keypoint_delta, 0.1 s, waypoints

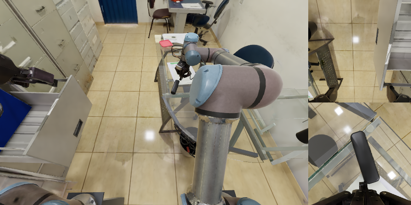R 208 661 703, -1 100 0, -77 -1 64, 0. L -366 302 291, 1 88 47, -100 1 0, 88. Camera 732, 1 81 58, 100 -1 0

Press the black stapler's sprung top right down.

R489503501505500497494500497 L500500500495500500504500500
